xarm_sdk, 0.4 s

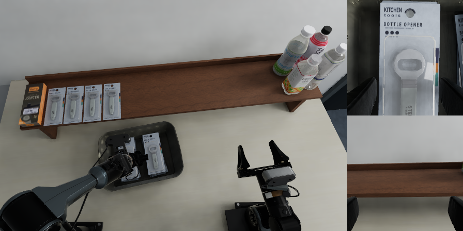R 190 -290 242, 100 6 0, 6 -100 -3, 100. L 250 141 63, 36 3 -93, 10 -100 0, 66. Camera -3 9 902, 45 -7 -89, -11 -99 2
right.set_servo_cartesian([190.3, -289.6, 241.7, -80.5, -88.3, -96.0])
right.set_gripper_position(850)
left.set_servo_cartesian([249.7, 141.2, 62.9, -180.0, -21.0, 5.4])
left.set_gripper_position(565)

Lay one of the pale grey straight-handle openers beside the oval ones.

right.set_servo_cartesian([190.3, -289.7, 241.8, -79.5, -88.3, -97.1])
left.set_servo_cartesian([249.5, 141.3, 65.2, -180.0, -21.1, 5.6])
left.set_gripper_position(329)
